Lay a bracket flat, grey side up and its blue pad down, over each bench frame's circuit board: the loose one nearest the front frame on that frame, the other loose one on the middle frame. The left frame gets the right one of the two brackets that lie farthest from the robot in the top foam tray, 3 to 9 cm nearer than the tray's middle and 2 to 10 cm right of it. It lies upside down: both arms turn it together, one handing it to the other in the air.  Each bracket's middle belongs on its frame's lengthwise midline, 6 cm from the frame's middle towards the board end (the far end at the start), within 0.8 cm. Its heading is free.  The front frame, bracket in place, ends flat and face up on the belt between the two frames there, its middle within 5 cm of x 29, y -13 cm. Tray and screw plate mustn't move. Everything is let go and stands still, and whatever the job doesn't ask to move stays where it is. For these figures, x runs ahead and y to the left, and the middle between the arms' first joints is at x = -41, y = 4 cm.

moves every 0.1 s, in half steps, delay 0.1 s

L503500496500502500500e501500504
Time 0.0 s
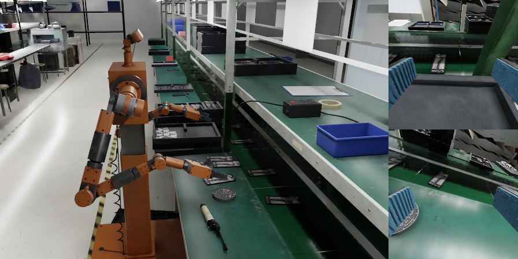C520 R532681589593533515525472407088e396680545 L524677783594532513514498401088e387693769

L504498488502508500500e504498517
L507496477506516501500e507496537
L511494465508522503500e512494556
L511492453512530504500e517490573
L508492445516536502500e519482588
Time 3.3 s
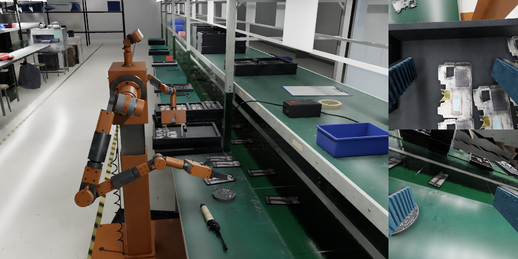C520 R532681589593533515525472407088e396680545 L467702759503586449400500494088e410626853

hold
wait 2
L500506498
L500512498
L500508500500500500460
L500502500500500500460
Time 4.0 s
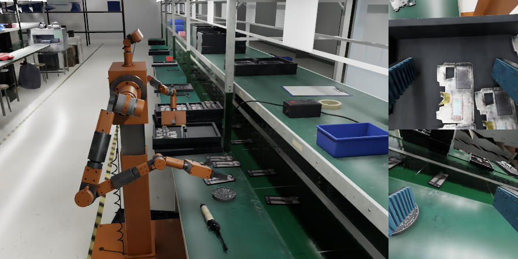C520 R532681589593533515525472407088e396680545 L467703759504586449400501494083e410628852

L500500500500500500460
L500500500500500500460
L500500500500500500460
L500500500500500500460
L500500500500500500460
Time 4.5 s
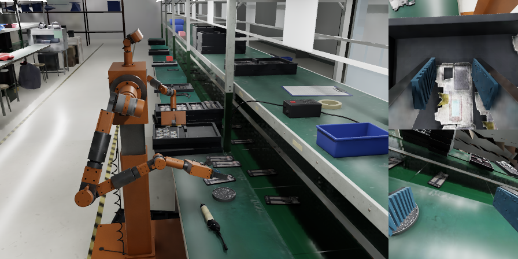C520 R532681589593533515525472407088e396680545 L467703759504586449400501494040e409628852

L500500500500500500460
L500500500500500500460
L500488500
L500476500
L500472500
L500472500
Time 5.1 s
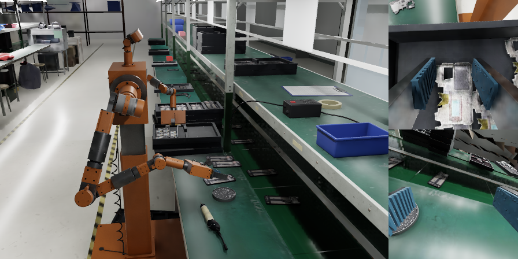C520 R532681589593533515525472407088e396680545 L466701759503586449400500495040e410626853

L500474502
L502478502
L510482498
L517482492e520502499
L522480491e525502498
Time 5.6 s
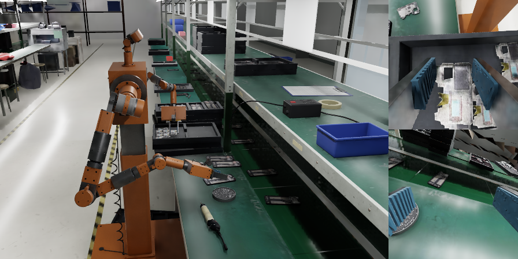C520 R532681589593533515525472407088e396680545 L467694759503586449400500495040e412623854

L521480493
L522480491
L515486494
L507494497
hold
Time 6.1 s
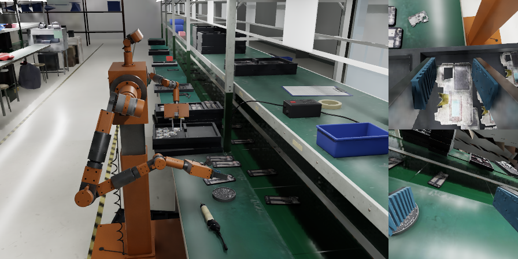C520 R532681589593533515525472407088e396680545 L472690757504586449400501494040e416625853

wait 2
L503498492495496503490e504504499
L511494469487486508490e507510497
L523488443474474514490e513520492
L534480422462464523490e516528488
L548472410455454532490e522534485
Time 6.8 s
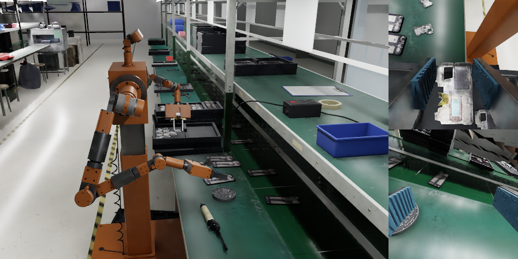C520 R532681589593533515525472407088e396680545 L475688748505577437403490480040e418628851

L563460404448448539490e527538482
L578452408443444546490e531542478
L593450419440442552490e534542475
L603452434441444554490e536540473
L609458449441446556490e539538471
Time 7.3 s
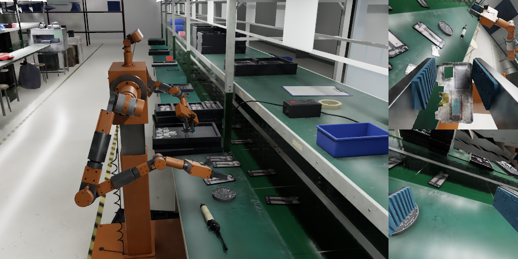C520 R532681589593533515525472407088e396680545 L497676724522540411440434456040e426638846

L608466465443448554490e539534471
L602478481450454551490e536530473
L591490489457462546490e534526473
L575498497464470537490e530520478
L556500502474478526490e521514483
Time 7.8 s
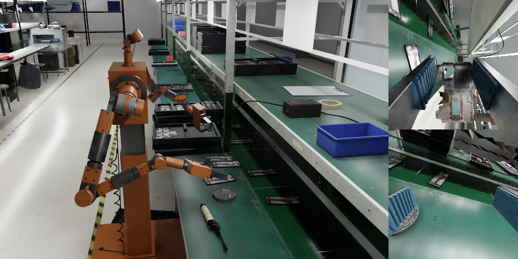C520 R532681589593533515525472407088e396680545 L525669718550513415497401483040e435647839

L532502501485486516490e512508490
L508502499495496505490e505502497
L500500498
hold
hold
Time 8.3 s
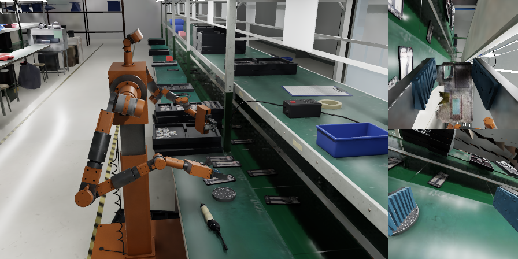C520 R532681589593533515525472407088e396680545 L530670718556511418508401493040e438648837

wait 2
R502508516510500501500e503504508
R503526565535498509500e507516531
R501542630564494518500e517530561
R499540686589492525500e524538586
R492526731606490534500e533540608
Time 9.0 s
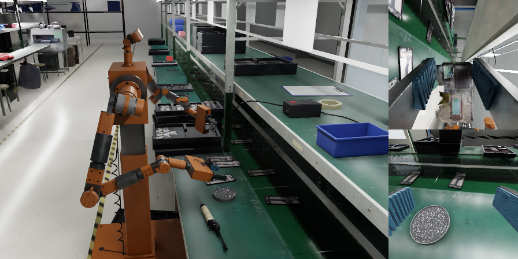C520 R532687610589534530529510405088e399684554 L530670718556511418508401493040e438648837

R483498762615486541500e541536619
R472468775616482548500e546530626
R461440763608482550500e547518622
R452424740594480550500e546510614
R452422699576478544500e540502597
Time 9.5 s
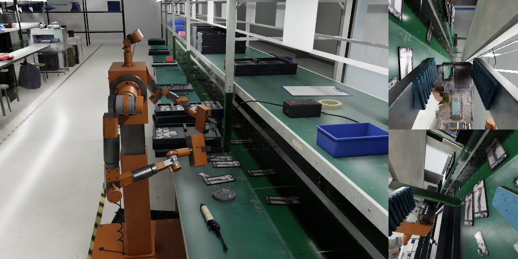C520 R525681680570514570510595471088e409692584 L530670718556511418508401493040e438648837

R458434645556482533500e530498573
R473460585531488521500e516496543
R489486531511496508500e508498517
R499496504
hold
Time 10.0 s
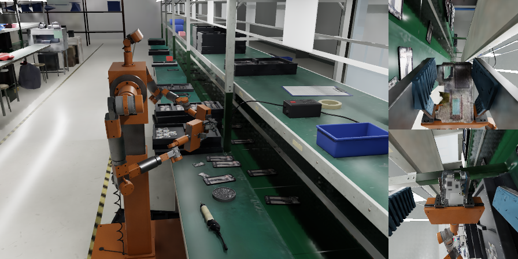C520 R517669707560501580490599507088e416692600 L530670718556511418508401493040e438648837

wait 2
R515502518e513498518
R542504555e541494553
R544498561e544492557
R520494531e522496530
R503496507
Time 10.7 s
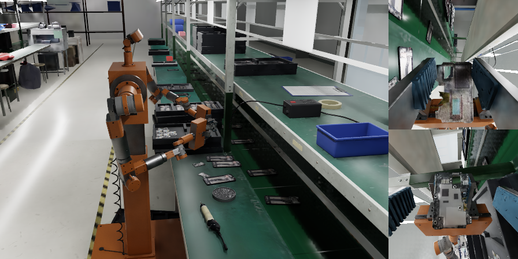C520 R524670716560501580490599507088e421691607 L530670718556511418508401493040e438648837

hold
hold
hold
R500500500500502500460e493496509
R500500500500502502460e493496509
R500500500500500502460
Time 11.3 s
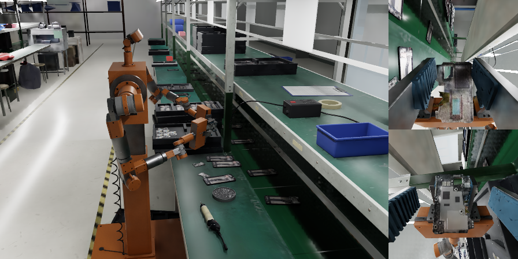C520 R524670716561501579490599507072e421690608 L530670718556511418508401493040e438648837

R500500500500500500460
R500498500500500500460
R500500500500500500460
R502500500500500500461
R500500500498500500461
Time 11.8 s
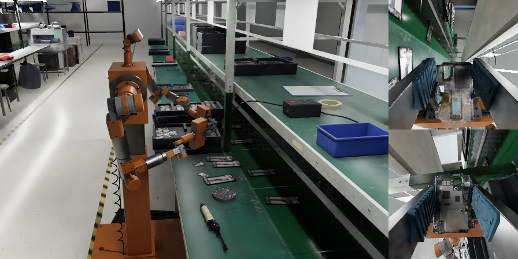C520 R524670716561501580489599507040e421690608 L530670718556511418508401493040e438648837

R500500498500500500461
L500500500500500500540
L500500500500500500540
L500500500500500500540
L500500502500500500530
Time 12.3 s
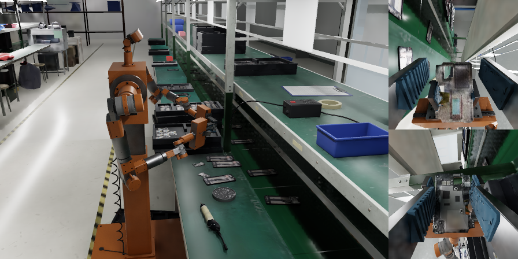C520 R524670716560501580489599507040e421691608 L530670718556511418508401493064e438648837

L500500500500500500518
L500500500500500500505
hold
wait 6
L497498520502500502500e490488513
L486490567509500507500e468450542
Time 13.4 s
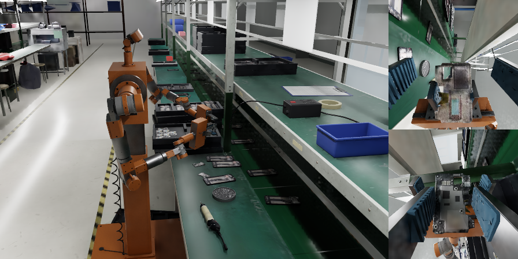C520 R524670716560501580489599507040e421691608 L530669718556511418509401493087e437646838

L471476615517502511500e441406568
L454462637520506513500e426374576
L443448627522508513500e426362566
L444450595523508511500e437376545
L462468555515504506500e462416523
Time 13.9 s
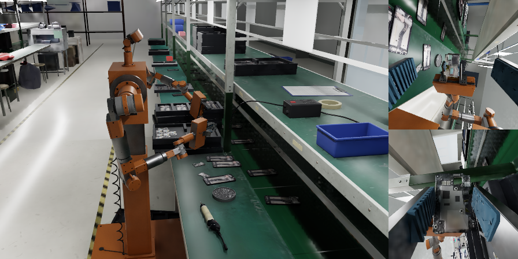C520 R524670716560501580489599507040e421691608 L519660747549530418519405476087e423622853

L485488520506500503500e485466508
L497500504
hold
hold
hold
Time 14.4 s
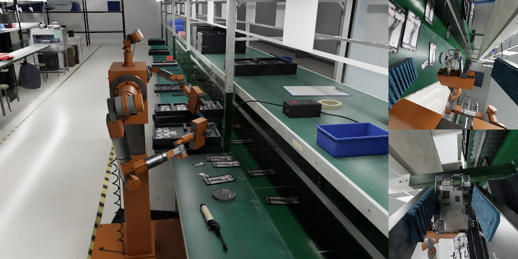C520 R524670716560501580489599507040e423691608 L516657752547535419521406472087e418612855

R497500510495496495490e508500501
R485502534482484483490e535504497
R475508557466470467490e570508490
R470522566453460451490e603506485
R473542561440454439490e628500481
R486562540431450431490e647488479
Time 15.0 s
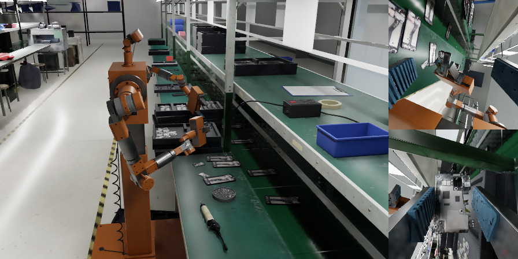C520 R517674728540513591522595477040e439691606 L515657752547535419521406472087e418612855

R511578510428448429490e655472478
R540586478424450428490e655458476
R566580447425456432490e645446477
R584566427432464443490e627442478
R588546422442472455490e604442481
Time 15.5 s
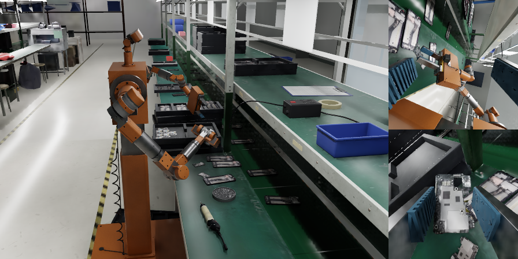C520 R525697724520559578584531456039e477682600 L515657752547535419521406472087e418612855

R577526432454480467490e577452485
R549508457474488482490e546470493
R518500485493496493490e515490494
R505500497
hold
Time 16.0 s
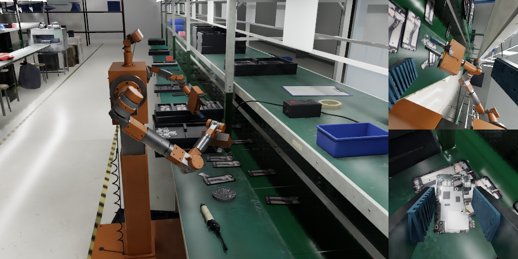C520 R538702712525574562593500463039e492673597 L515657752547535419521406472087e418612855

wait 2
R503502507e501498506
R511510520e504494517
R521520533502498502490e506488531
R529528547e506484543
R537538554502498502490e504480553
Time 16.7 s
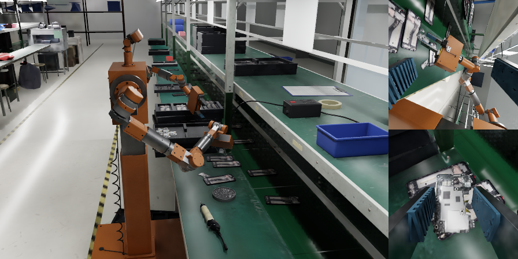C520 R542706717524574563593501463039e493672602 L515657752547535419521406472087e418612855

R536542556e503476559
R535546552e501474561
R532548545e499474559
R527546536498502500490e498474554
R522540528496502499490e497478546
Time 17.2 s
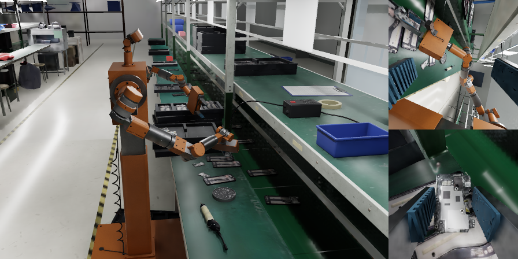C520 R552718730523574563593502464039e493666616 L515657752547535419521406472087e418612855

R515532518496502497490e497482534
R507518509e497490518
R501506504e499496506
hold
hold
